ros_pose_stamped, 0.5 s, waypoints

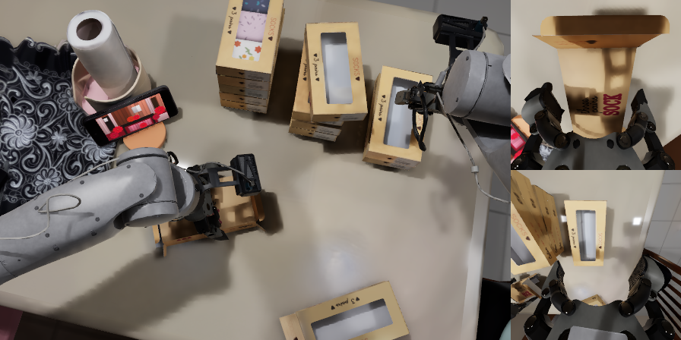R 582 -214 165, 33 -1 -94, 2 -100 2, 120. L 360 118 24, 15 -31 -94, -90 -43 0, 121. Camera 227 14 884, 24 5 -97, 22 -98 0
right_pose: {position: {x: 0.5817, y: -0.2138, z: 0.1653}, orientation: {x: 0.986, y: 0.011, z: 0.169, w: 0.008}}
right_gripper: {position: 0.1196}
left_pose: {position: {x: 0.3596, y: 0.1179, z: 0.0244}, orientation: {x: 0.833, y: -0.526, z: 0.148, w: 0.092}}
left_gripper: {position: 0.1206}

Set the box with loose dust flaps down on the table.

right_gripper: {position: 0.1205}
left_pose: {position: {x: 0.3584, y: 0.1169, z: 0.0211}, orientation: {x: 0.833, y: -0.525, z: 0.146, w: 0.094}}
left_gripper: {position: 0.1084}
